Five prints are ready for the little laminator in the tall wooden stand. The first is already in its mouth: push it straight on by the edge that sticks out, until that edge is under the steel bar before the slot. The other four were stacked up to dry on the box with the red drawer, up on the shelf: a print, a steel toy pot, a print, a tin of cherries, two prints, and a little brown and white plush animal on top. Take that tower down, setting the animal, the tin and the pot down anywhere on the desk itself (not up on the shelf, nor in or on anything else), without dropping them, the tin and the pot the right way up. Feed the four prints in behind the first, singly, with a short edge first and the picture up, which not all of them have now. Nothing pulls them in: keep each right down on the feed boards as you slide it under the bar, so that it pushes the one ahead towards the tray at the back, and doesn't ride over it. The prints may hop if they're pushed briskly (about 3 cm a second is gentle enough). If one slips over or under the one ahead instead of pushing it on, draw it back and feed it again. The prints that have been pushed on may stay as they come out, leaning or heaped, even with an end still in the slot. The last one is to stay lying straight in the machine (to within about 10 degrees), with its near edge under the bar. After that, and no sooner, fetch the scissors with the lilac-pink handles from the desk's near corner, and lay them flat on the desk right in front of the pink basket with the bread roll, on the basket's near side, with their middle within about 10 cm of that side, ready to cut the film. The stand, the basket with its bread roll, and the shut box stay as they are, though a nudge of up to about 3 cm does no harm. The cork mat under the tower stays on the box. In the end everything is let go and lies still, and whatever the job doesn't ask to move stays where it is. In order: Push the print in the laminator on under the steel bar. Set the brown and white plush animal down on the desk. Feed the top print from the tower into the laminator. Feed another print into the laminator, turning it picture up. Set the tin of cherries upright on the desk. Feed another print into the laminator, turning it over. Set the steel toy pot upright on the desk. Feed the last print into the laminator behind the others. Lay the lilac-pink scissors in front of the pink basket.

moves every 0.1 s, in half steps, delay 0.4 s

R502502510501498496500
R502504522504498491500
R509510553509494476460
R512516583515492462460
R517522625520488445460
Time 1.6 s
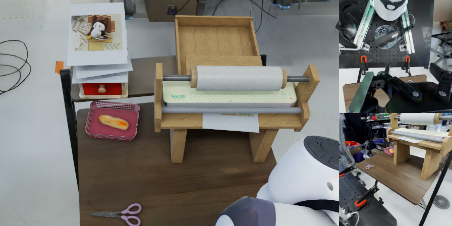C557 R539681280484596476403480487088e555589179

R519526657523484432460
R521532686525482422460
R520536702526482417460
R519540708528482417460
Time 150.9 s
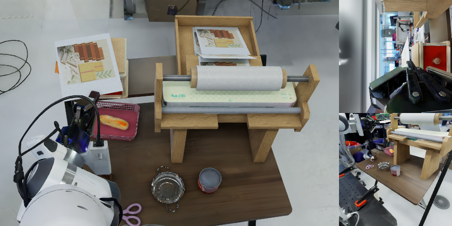C557 R466698392527498596501600502002e495615258

R593464310500488500499
R605470332500492502499
R615474351
R636482385502502502499
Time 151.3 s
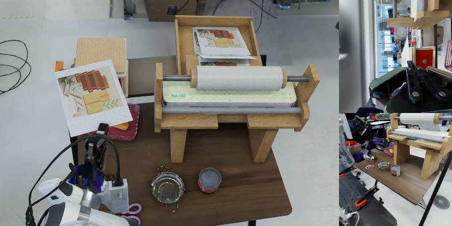C557 R473697368518500598501600500002e503599246

R649488409502508502499
R665498439502516502499
R678504461502522502499
R685510476502526502499
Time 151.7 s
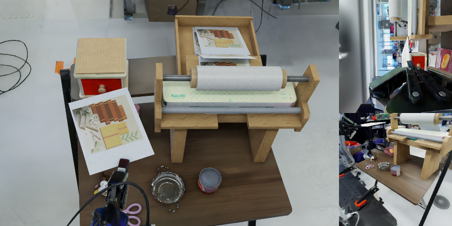C557 R487696344515501599501600499002e516589237

R686512481502526500499
R664510486502524500499
R646508487504520499499
R625510494504516499499
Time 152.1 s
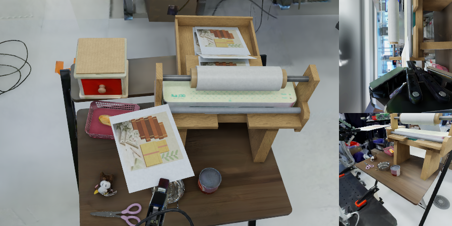C557 R513699333525501597500600499002e525585236

R612516500504514499499
R602524510504514499499
R595530518504512497499
R576534522502508498499e464532556
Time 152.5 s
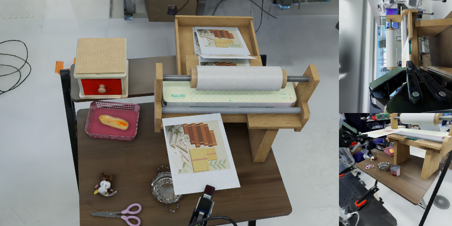C557 R539702331538502592500600498002e527585239

R558536527499506496499e466532554
R534540526493504497499
R515546524489500498499
R500544520488498500499
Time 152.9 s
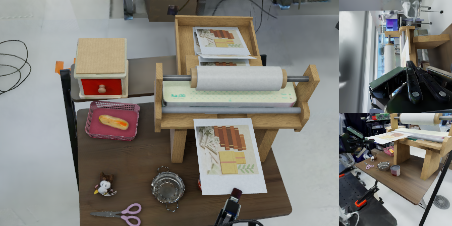C557 R552705331545502589499600499002e526586243

R497538517490498500499
R498526513492498500499
R498518509
R499514506
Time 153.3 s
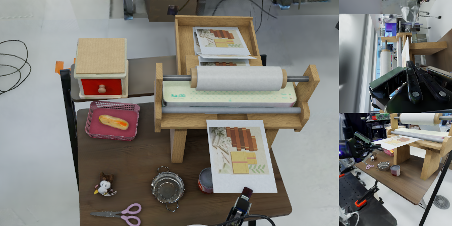C557 R560710334548503588500600497002e522590249

R499512504
R499512504
R499512504
R498510502
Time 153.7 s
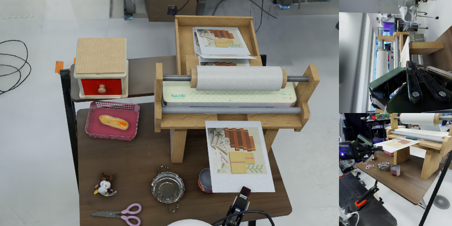C557 R560713335548505588501600494002e520592251

R498506502
R498504500
hold
hold
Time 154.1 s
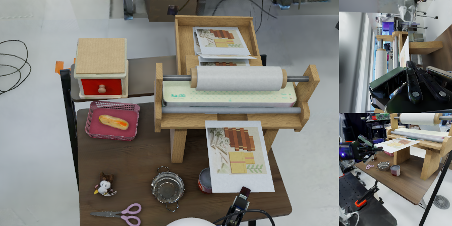C557 R560714336548506588500600493002e520592251

hold
R498502502
R497502507
R498502513
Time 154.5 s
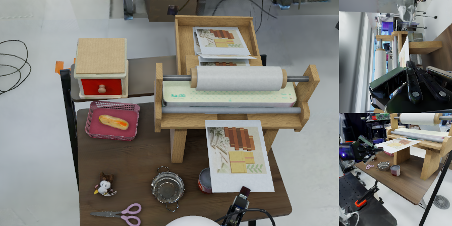C557 R560714336547506588500600493002e521592252

R500502518
R500502522
R503502524
R503502526
R505502526
R505502526
R505502524
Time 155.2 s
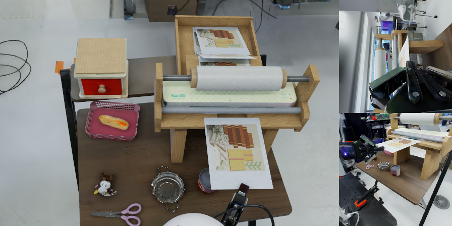C557 R560714338547506588500600493002e521592252

R507502523
R507502523
R507502523
R507502523
